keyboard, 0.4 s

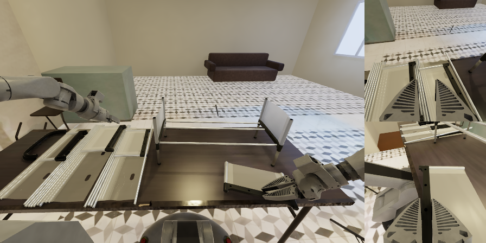R 338 536 364, -69 70 18, 28 3 96, 24. L -384 417 720, 12 71 70, 99 0 -17, 43. Base. Camera 596, 0 50 87, 100 -1 0

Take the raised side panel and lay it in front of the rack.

R> d19 f28 w15 i1 x24 L> a41 f53 w13 q10
